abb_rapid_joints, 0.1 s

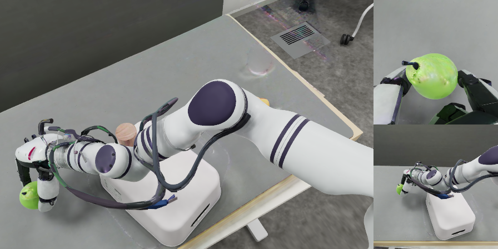R joints -97 87 -37 53 11 -29 138, 282 544 75, -34 34 -88, 81 58 -9, 57, tips 31 29 154, 30 113 160, 2 70 89, -17 70 84, -36 71 81. Camera -46 260 753, 54 -11 -84, -22 -98 -1
MoveAbsJ [-97.4,86.8,-37.2,53.2,10.8,-28.6,138.2], vmax, fine, tool0;
g_MoveTo 57.2;
Set_thumb [31.2,28.6,153.9];
Set_index [30.0,112.7,160.0];
Set_middle [2.1,69.9,89.3];
Set_ring [-16.5,70.4,84.4];
Set_little [-36.0,70.8,80.7];

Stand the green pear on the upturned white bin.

MoveAbsJ [-88.3,79.4,-37.8,65.7,11.6,-26.5,136.7], vmax, fine, tool0;
g_MoveTo 34.7;
Set_thumb [31.3,28.0,153.9];
